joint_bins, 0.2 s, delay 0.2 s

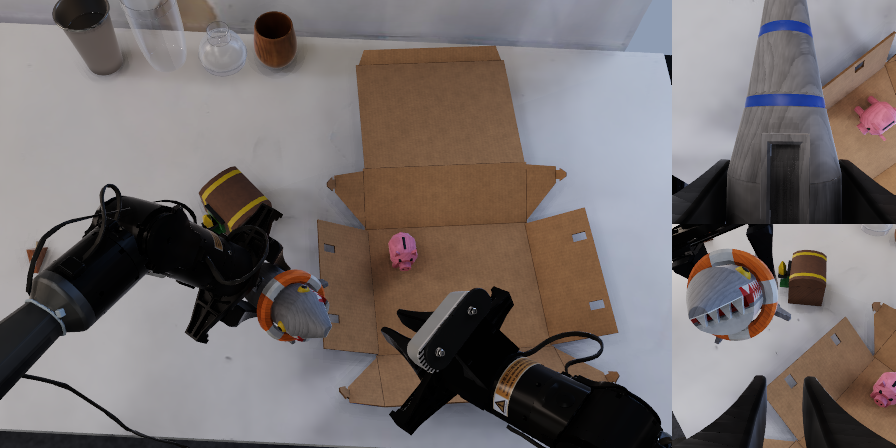R joints 44 51 -40 3 27 -3, 178 -66 250, 51 64 -57, 78 -62 0, 18. L joints -32 81 -60 -22 55 -78, 245 90 171, 13 -40 -91, 83 -46 32, 54. Camera -3 3 857, 44 1 -90, 5 -100 2

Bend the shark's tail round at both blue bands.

119 115 146 112 121 147 3 128 132 125 125 128 150 96
